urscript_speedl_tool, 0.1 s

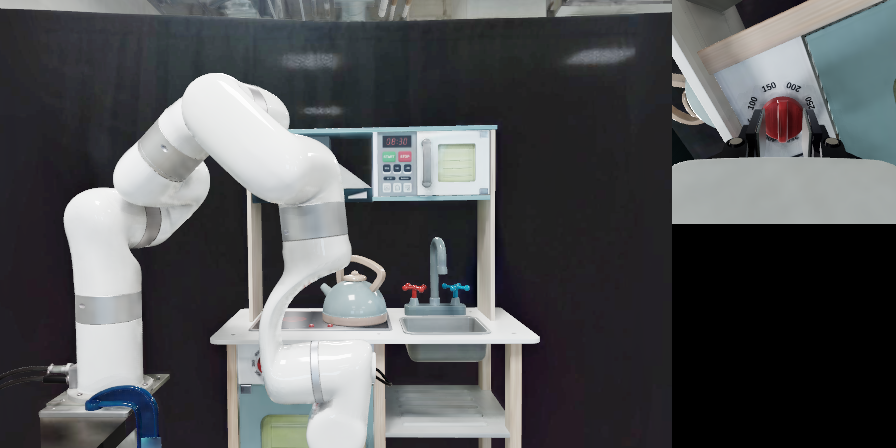R 8 298 981, 4 1 100, -38 92 1, 29. Camera 248, 0 4 100, 100 1 0

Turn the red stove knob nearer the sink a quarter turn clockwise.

speedl(in_tool([0.001, 0.001, 0.008, 0.00, 0.00, 0.00]), a=5)
rq_move(174)
